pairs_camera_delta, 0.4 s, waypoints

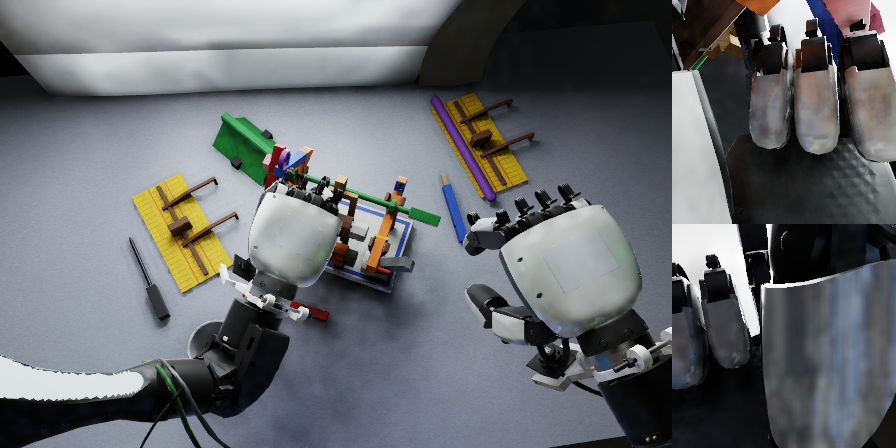R 136 43 547, -60 0 80, 13 99 10, 27, tips 22 100 80, 27 50 86, 23 74 8, 40 72 -2, 58 70 -13. L -39 -16 723, 43 -22 87, 29 -88 -37, 30, tips 34 -100 70, 36 -49 77, 15 -76 6, 30 -74 -6, 46 -72 -18. Camera 744, 0 -40 -92

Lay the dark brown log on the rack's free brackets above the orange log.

R: position x=-6 y=-23 z=+57 rotation rx=-4.1 ry=-3.9 rz=+12.5 grip=+6 thumb thumb_x=+0 thumb_y=+0 thumb_z=+0 index index_x=+0 index_y=+1 index_z=+0 | L: position x=-8 y=+1 z=-32 rotation rx=+0.1 ry=+0.4 rz=-0.1 grip=+8 thumb thumb_x=+0 thumb_y=-1 thumb_z=+0 index index_x=+0 index_y=-1 index_z=+0 middle middle_x=+0 middle_y=+0 middle_z=+0
